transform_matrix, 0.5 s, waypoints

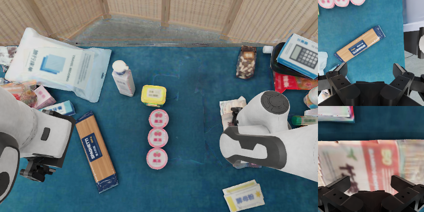R 494 -278 -2, 2 -1 -100, -98 -18 -2, 85. L 335 247 306, -1 -1 -100, -100 9 1, 85. Camera 248 4 873, 36 1 -93, 7 -100 1
right matrix: 0.183 -0.983 0.019 0.494 -0.983 -0.184 -0.011 -0.278 0.014 -0.016 -1.000 -0.002; gripper: 0.085
left matrix: -0.093 -0.996 -0.009 0.335 -0.996 0.093 -0.011 0.247 0.012 0.008 -1.000 0.306; gripper: 0.085

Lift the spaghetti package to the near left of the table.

right matrix: 0.204 -0.979 -0.006 0.477 -0.979 -0.204 0.006 -0.280 -0.007 0.005 -1.000 0.087
left matrix: -0.642 -0.766 -0.006 0.374 -0.766 0.642 -0.004 0.241 0.007 0.002 -1.000 0.168
